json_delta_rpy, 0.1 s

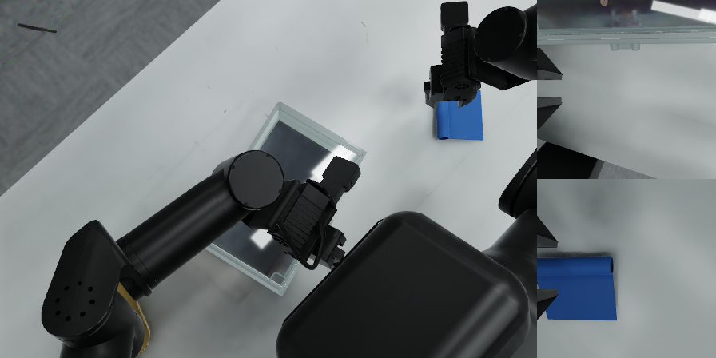R 166 -448 88, -18 -17 -97, -70 -67 25, 40. L 120 -50 143, -41 0 -91, -88 -26 40, 17. Camera 192 27 1030, 12 -11 -99, -70 -71 0

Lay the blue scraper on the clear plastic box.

{"right": {"grip": 0.37}, "left": {"position": {"x": 0.3, "y": 1.5, "z": 0.2}, "grip": 0.17}}
